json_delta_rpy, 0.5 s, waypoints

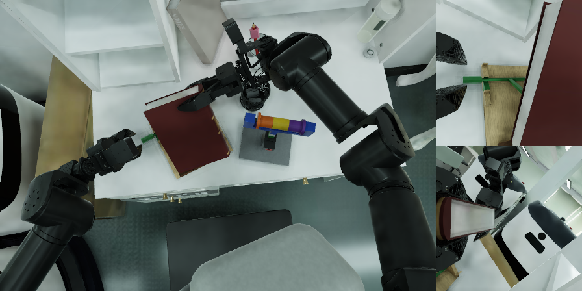R 481 109 233, -27 93 -24, 73 4 -68, 46. L 426 262 102, 45 -36 -81, -88 -34 -34, 30. Camera 201 41 1003, 20 -2 -98, -10 -99 0

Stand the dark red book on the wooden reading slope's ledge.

{"right": {"position": {"x": -2.4, "y": 1.0, "z": -15.4}, "rotation": {"roll": 0.9, "pitch": -0.1, "yaw": 0.2}, "grip": 0.00}, "left": {"position": {"x": 0.1, "y": 0.0, "z": 0.0}, "rotation": {"roll": 0.0, "pitch": 0.1, "yaw": 0.0}, "grip": 0.32}}
